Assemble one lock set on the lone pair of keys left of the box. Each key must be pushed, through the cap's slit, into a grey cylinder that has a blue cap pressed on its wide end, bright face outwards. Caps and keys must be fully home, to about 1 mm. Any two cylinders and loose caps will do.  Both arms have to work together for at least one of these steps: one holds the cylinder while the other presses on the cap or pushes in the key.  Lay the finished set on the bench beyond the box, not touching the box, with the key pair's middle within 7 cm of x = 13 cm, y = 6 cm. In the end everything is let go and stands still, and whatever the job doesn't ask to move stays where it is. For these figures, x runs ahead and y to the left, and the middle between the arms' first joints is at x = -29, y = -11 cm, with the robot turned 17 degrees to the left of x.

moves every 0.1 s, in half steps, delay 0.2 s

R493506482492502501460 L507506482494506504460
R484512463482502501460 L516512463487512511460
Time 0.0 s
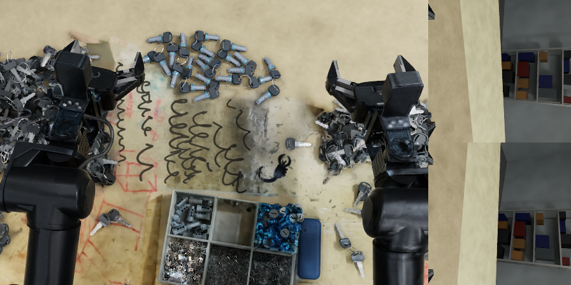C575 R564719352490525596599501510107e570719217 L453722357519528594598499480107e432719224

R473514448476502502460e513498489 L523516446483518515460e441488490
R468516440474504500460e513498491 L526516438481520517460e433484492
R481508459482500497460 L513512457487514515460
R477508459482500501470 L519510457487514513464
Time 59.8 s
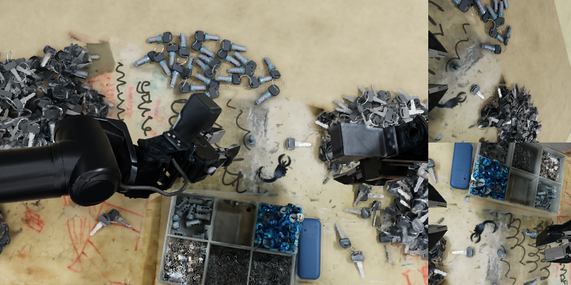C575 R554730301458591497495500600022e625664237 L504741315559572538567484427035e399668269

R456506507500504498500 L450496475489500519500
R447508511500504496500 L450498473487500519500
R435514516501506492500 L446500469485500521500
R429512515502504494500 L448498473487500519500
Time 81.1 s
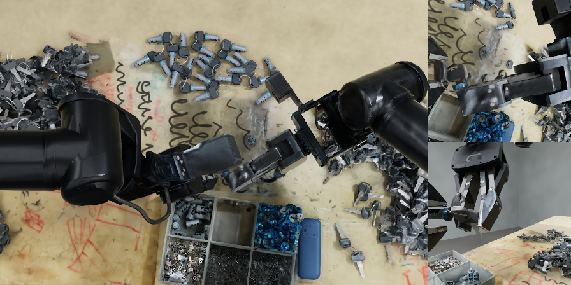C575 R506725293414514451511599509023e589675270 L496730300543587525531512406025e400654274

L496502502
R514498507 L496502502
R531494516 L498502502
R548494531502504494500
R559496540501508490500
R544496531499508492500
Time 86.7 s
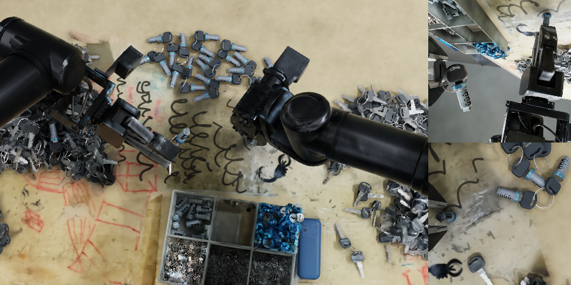C575 R518759324500600500582500443023e581674274 L480726304583525450530405502025e416663281

R500510500e498516494
R496510498
R498510500
R498512500
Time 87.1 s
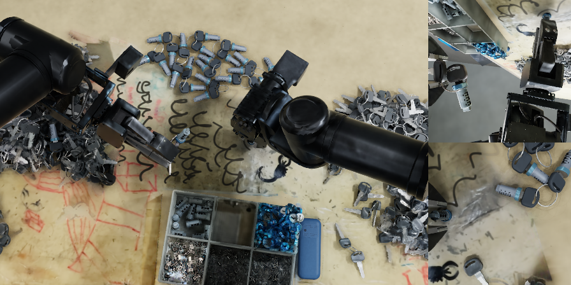C575 R518762324500600500582500443023e581676273 L480726304583525450530405502025e416663281

R498510500
R498504500
hold
R500500500500500500477
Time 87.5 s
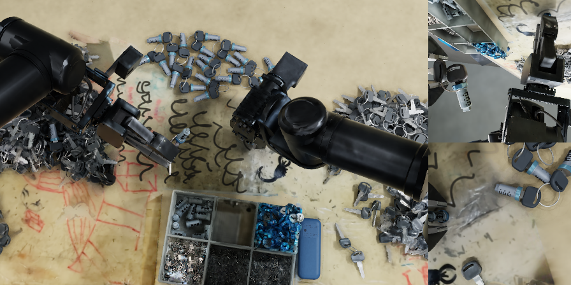C575 R518764324500600500582500443023e580677273 L480726304583525450530405502025e416663281

R500500500500500500477
R500500500500500500488
R500500500500500500489
R500500500500500500489
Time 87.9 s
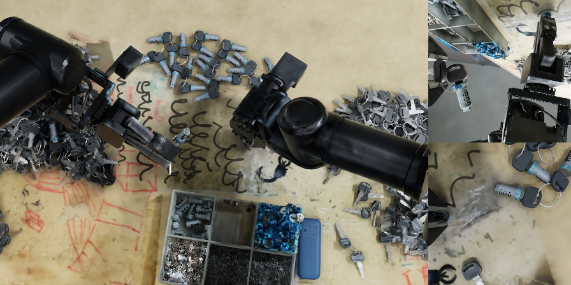C575 R518764324500600500582500443012e580677273 L480726304583525450530405502025e416663281

R500500500500500500489
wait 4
R500482500 L504500498
R500466500 L506500498500498500490
R500442502504500502490 L508500497
R502426502506500502490 L506502498500496500490
R500432502506500502490 L504502498
R497454490520496501490 L504502498500496500490
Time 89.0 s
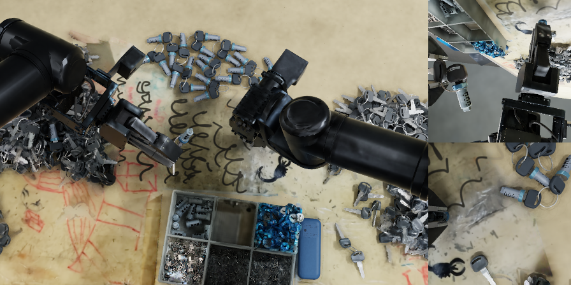C575 R518757323500600500583500444012e583675273 L482725304584525451529404502025e415663281

R496470472532490500490 L510502495
R495480454534488500490 L510502495500496500490e494494498
R495484454534488500490 L512502495500494500490e494492498
R493486450532488502490 L508506496500494504490
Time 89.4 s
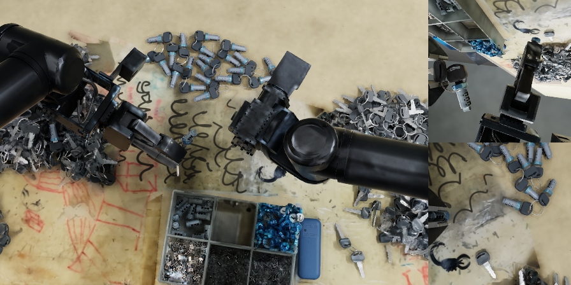C575 R517747321500598519585510448012e590672271 L484725303585524454529404503025e414663280

R495486452532488502490 L510504495
R497488450532488500490e517502487 L514502495500494500490
R497488450532488498490e509504491 L516500495500494500490
R495484452534488498490 L514502493498494500490
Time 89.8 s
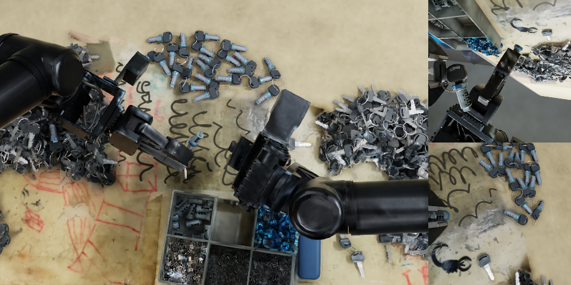C575 R515743313496589545589524460012e596674267 L487725302587525457530405504025e413663280

R495486454534490500490 L518502495500494500490
R495492450530488500490 L516504493500494500490
R493492450530488500490 L518502493500492500490
R495490452532488500490 L518502493500492500490
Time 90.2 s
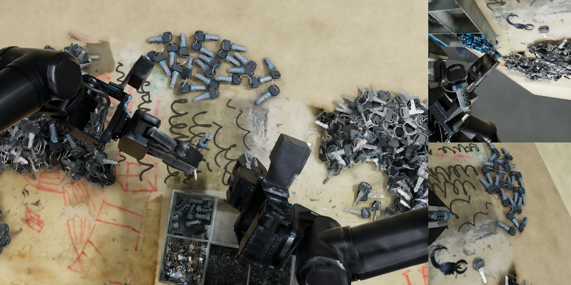C575 R514738305492573567591532475012e597676265 L491725301588525461529405505025e410663278

R493492450532488498490 L516502493500494500490
R495494452532490498490 L516502493500494500490
R493492454532490500490e513554447 L518502493498494500490
R495494454530490498490e520556435 L518502493498494500490
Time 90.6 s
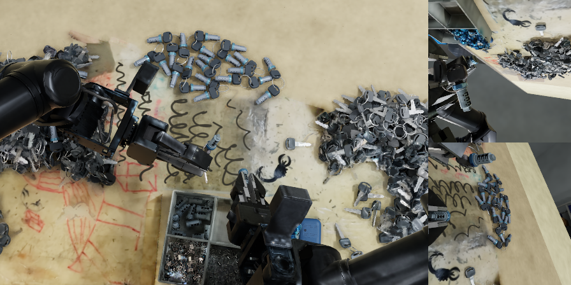C575 R512734296485553584593536493012e597683261 L495725300590525466529405506025e408664277

R503496456530494498490 L516504493500494500490
R499492458532492500490 L515504491500494500490
R497492458532490500490e514536441 L515504491500494500490
R497492460530490498490e518536433 L516502493500494500490
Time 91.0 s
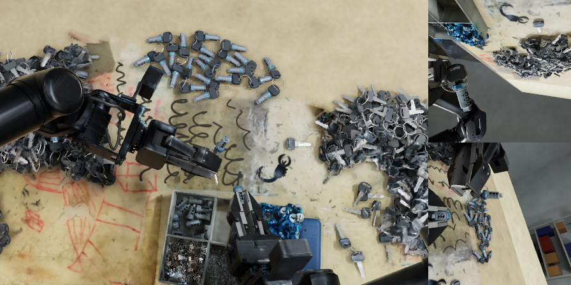C575 R510729288478529593593536511012e598692251 L500725299592525470529404508025e406665276

R506498466526496498490 L514502495498494500490
R502498476518498499490 L510502495
R498500498508498499490e508514465 L504502496
R493496514506498500490e510514463
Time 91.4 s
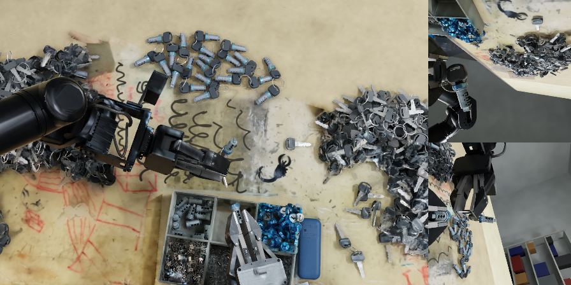C575 R509727280471507596592531525012e600698242 L503725298593525473528404509025e405665275

R503502518
R499502516504502500490 L498504500
R497498516e503510478 L498504500
R495496514504498502490e504512472
